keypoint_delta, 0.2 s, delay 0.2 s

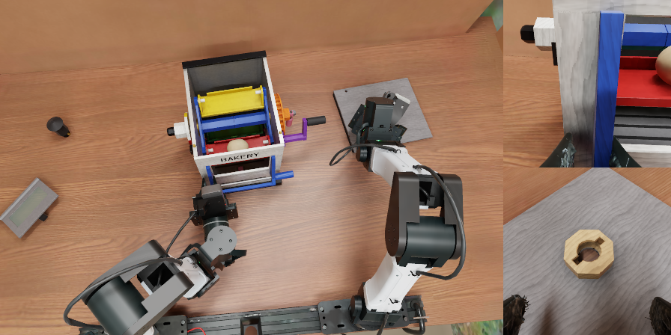R 329 881 445, 37 67 64, 85 4 -53, 75. L -105 820 257, -18 12 98, 98 -2 18, 22. Camera 947, -1 94 34, 100 1 0

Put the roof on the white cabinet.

R502500503501499503507499495 L504498503502500500501500500
